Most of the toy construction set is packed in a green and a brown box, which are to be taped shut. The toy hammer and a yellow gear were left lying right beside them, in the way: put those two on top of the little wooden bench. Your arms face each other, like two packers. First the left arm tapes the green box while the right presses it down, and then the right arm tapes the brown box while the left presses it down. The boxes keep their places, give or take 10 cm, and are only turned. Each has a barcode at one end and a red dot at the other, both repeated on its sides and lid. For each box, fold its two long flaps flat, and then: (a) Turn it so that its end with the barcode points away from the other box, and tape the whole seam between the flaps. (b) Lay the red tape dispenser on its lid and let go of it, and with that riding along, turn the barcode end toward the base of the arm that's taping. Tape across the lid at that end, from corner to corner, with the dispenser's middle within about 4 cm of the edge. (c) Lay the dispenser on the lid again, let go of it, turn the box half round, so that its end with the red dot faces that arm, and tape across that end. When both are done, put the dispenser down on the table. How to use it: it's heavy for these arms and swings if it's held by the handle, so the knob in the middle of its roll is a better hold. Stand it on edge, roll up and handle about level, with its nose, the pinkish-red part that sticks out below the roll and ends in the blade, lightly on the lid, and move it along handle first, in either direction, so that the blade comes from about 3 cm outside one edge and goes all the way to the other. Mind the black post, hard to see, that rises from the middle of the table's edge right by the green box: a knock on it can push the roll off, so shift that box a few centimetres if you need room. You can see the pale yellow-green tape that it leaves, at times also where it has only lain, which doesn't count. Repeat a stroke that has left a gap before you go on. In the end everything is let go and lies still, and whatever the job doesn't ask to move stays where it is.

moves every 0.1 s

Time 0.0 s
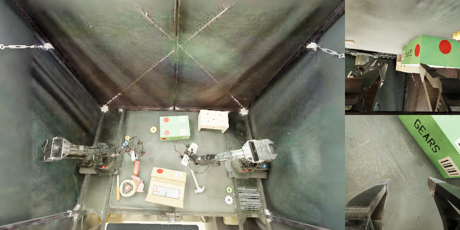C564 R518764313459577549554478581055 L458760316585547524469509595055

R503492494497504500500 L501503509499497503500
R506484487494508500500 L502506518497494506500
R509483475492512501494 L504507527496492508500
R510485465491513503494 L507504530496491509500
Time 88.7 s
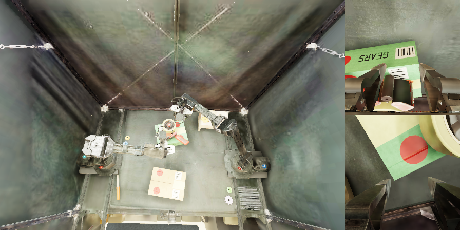C564 R516760369492597476403498524055 L485756313498593537400499498055

R503492504499521504500 L505474505495489496500
R503493504499521504500 L505475507495488496500
R503493504499521505493 L506476510495488496500
R504494504499521505493 L506477512495488496500
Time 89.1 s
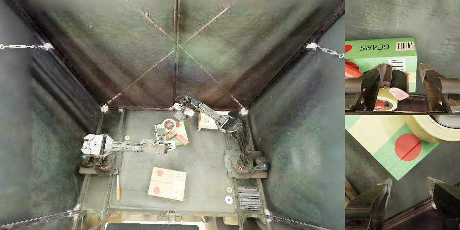C564 R517758370481596477414495551051 L485748314496595531401501485055

R504494505499522504487 L507480516495488496495
R504495505499522504490 L507482519495488496495
R504496504499521504486 L509486521495488496494
R505497504499521504490 L509489522495488496500
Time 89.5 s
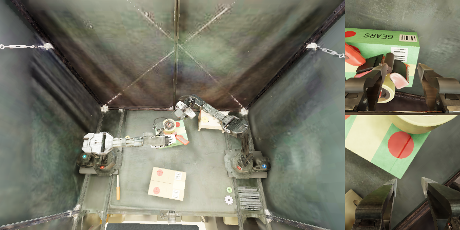C564 R518757371473594481429494570036 L486743319496596526403503474050

R505497505499521504486 L509494523495489497495
R505497506499522504490 L509496524495489497500
R505498506499522504486 L509498524495489497500
R505498505499522504490 L509498525495488497500
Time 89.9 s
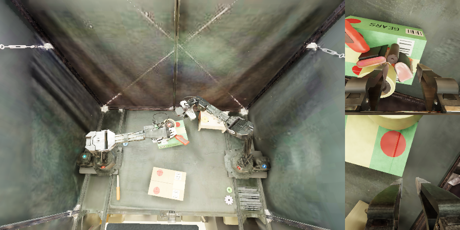C564 R520756371465593488453493588017 L488741326496598519408504461046

R505499505499521504488 L509499525495488497495
R505499505499521504493 L509498525495488497495
R505499506499522504490 L509498524495489497500
R505500506499522504495 L509499525495489497500
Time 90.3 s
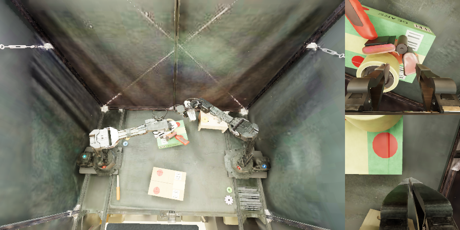C564 R522756372459591496478494597000 L490740334496599514413503450042

R505500505499522504500 L509498525495489497500
R505501506499521504500 L509498525495488497500
R505500506500521504500 L508498525495488497500
R505501506500521503500 L508498525495488497500
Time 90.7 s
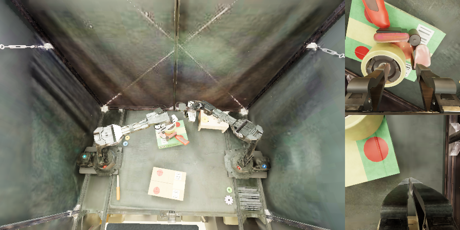C564 R524756373456589506505496600000 L492740341497600508420502440042

R506501506500521503500 L508499525495489497500
R504501505500520503500 L508499524495489497500
R502501503500513502500 L506499518496492497500
R501501502501510502500 L506500515497493498500
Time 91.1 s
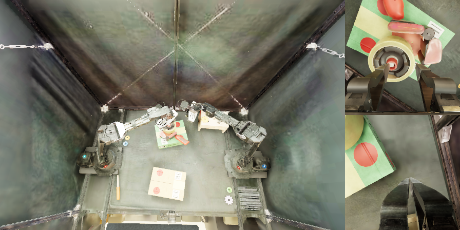C564 R526756375455588514528499596000 L494740347498600503426501432042

R501501502501510501500 L506501514497494498500
R500501502501510501500 L506500514497494498500
R500501502501508501500 L505501515498494498500
R499501501501504501500 L504500510499495498500
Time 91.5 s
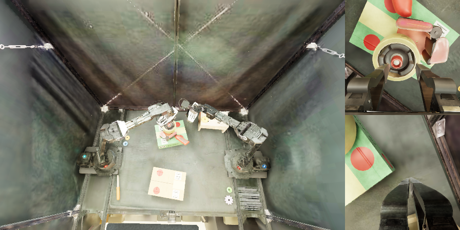C564 R527756375456588519539500592000 L495740350499600500430499429042

R499501502501504501500 L503502509499496498500
R499501501500506501500 L504503508499497498500
R500501502500507501500 L504506509499496498500
R499501501501505501500 L504505509499497498500
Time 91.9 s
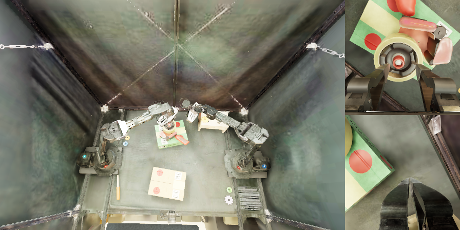C564 R528756375456587521545501589000 L495741351499600500431499428042

R498502501 L503503507499497498500
R497501501 L502501506
R497501501 L502500505
R498501501 L502500504
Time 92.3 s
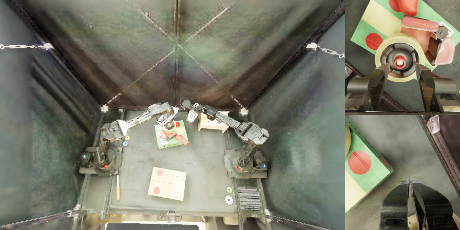C564 R528756375456587522548501588000 L495742352500600499431499427042

R498500501 L501500505
R498501500 L502500504
L502499503
L501500501
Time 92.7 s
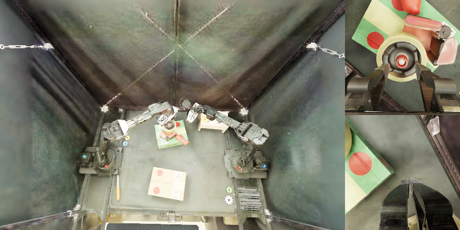C564 R527756375456587523547500588000 L496742353500600499433499426042

hold
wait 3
L499503500500498501500
L498506501500495501500
L498509500500496500500
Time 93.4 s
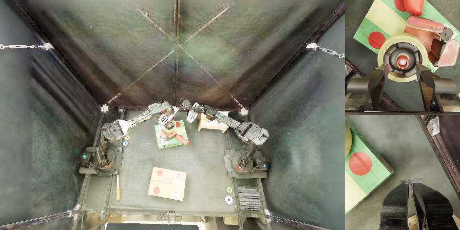C564 R527756375456587523547500588000 L496743353501600499435500424042

L497513500
L497513500500499501494
L497511499500499501494
L497511499
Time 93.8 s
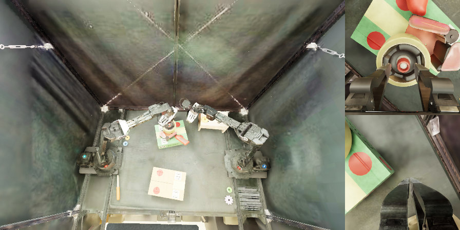C564 R527756375456587523547500588000 L496746353501600499437500423038

L497510499
L497509498500500501494
L497510499500500501494
L497508498
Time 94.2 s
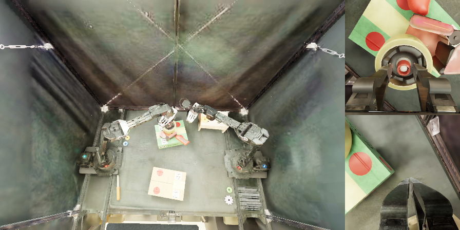C564 R527756375456587523547500588000 L496749353502600499437501422033

L496506498
L497504498
L497503499
L497502499
L497502499
L497502498
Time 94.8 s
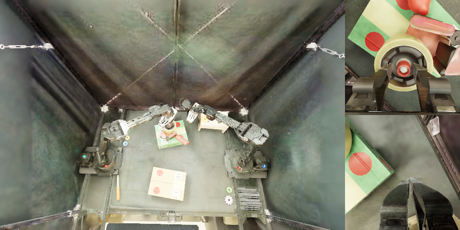C564 R527756375456587523547500588000 L496750353502600500437501422033

L498502498499501501468
L498501499500501501468
L499502499499501501478
L499502499500501501478
L499502499500500501478
L499502499
L499502499
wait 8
L499493499502500504490
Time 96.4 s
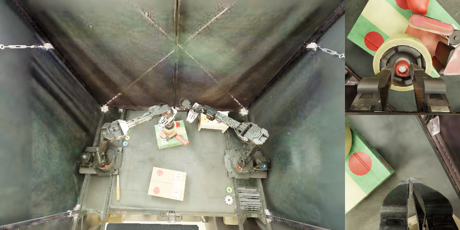C564 R527756375456587523547500588000 L496750353501600500437501422024

L499486500505500508490
L499477501510500510490
L502468502515500509490
L506466502519501501490
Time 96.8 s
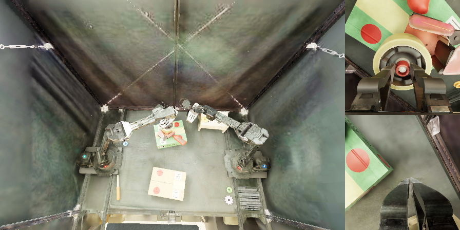C564 R527756375456587523547500588000 L492747353485598511437499423024

L509466502521501493490
L509465502522502487490
L507463503523503485490
L505462504522504483490
